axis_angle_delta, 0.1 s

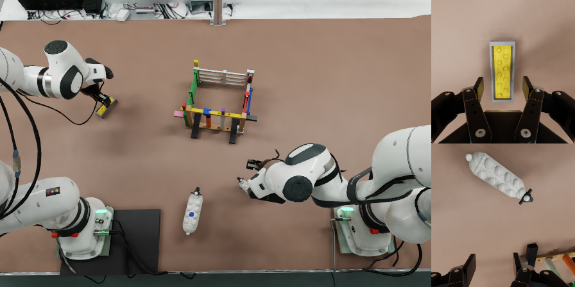R 172 -137 124, 43 9 -90, 15 97 17, 52. L 476 523 61, 0 1 -100, -53 -85 -1, 58. Camera -85 30 1055, 34 0 -94, -1 -100 0

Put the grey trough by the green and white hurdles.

right position: -4.5 0.2 -0.5; rotation: -0.15 -0.15 0.98 22.5; gripper: 5.2
left position: 0.0 0.0 0.0; gripper: 5.8
